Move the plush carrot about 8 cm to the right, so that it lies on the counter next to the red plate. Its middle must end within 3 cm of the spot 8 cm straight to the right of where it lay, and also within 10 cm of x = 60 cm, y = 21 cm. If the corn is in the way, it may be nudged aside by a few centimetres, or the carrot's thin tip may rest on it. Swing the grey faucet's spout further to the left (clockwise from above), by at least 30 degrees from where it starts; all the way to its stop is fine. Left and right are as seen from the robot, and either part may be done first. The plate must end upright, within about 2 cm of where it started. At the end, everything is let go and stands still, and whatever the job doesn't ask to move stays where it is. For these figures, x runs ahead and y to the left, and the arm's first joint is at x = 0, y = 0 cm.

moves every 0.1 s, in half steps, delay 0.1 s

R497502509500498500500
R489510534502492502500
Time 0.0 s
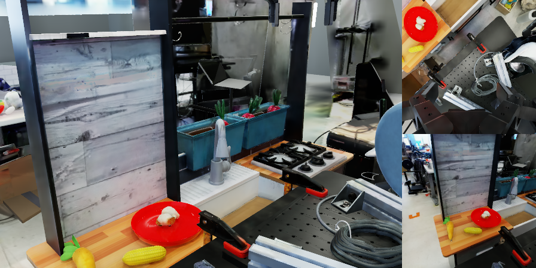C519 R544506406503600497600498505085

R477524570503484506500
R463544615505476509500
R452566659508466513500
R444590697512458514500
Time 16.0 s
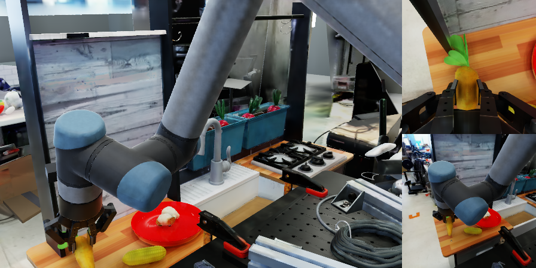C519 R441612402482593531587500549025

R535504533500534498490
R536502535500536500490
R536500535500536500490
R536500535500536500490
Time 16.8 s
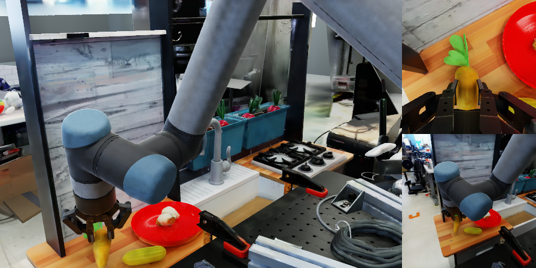C519 R449613409492593535597500524025

R534510533500534500490
R531516532500532500490
R524524525500524500490
R519534517500518500490
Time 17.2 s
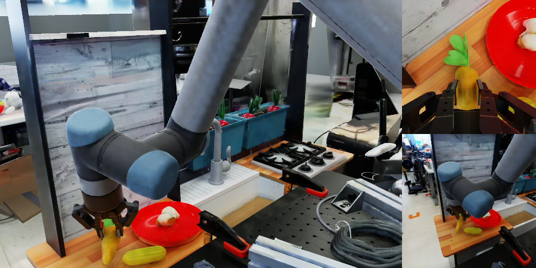C519 R453614414497593536600500508025

R512534512500512498490
R507532507500508498490
R505524503500504498531
R502518502500502500531
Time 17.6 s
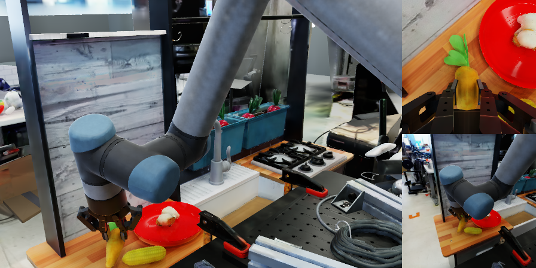C519 R454617415499593536600500504025

R502512500500502500531
R502510500500500500531
R502504500500500500525
R502500500500500500509
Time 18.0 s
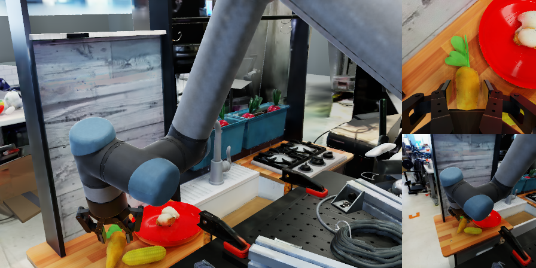C519 R455618415499593536600500503051

R502484500
R502468500
R502434498
R499404496
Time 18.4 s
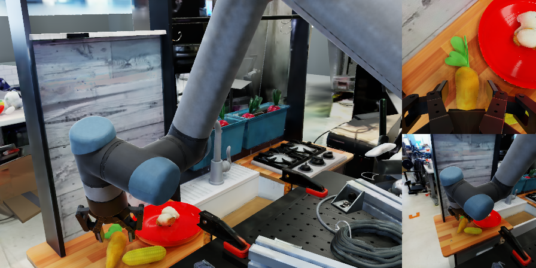C519 R455616415499593536600500503056

R500376484500500500529
R500356472500500500529
R501362465500500500529
R502376461500500500529
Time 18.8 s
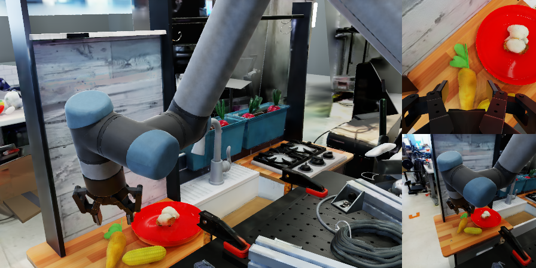C519 R455604414499593536600500503062

R503410469500500500516
R503442477
R502466486
R501482492
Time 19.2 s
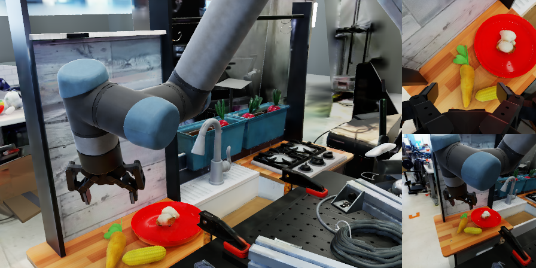C519 R455592410499593536600500503085

R499490494
R499494496
R500496498
hold
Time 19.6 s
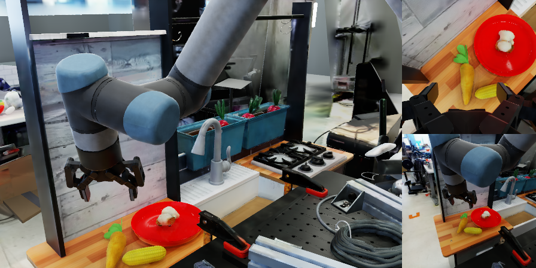C519 R455590410499593536600500503085

hold
hold
hold
hold
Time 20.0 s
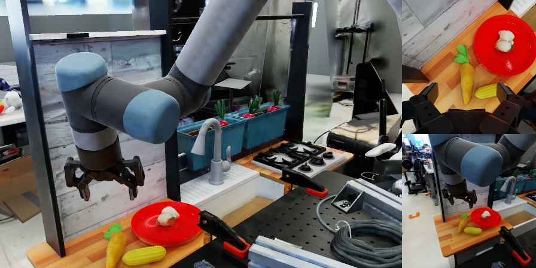C519 R455590409499593536600500503085

hold
hold
hold
hold
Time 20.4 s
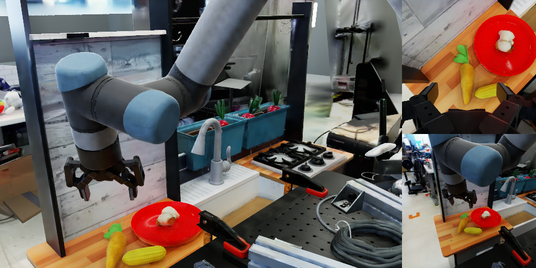C519 R455590409499593536600500503085

hold
hold
hold
hold
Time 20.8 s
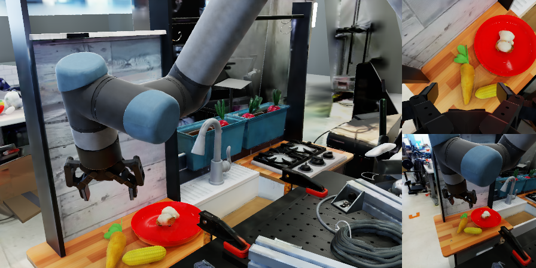C519 R455590409499593536600500503085

done
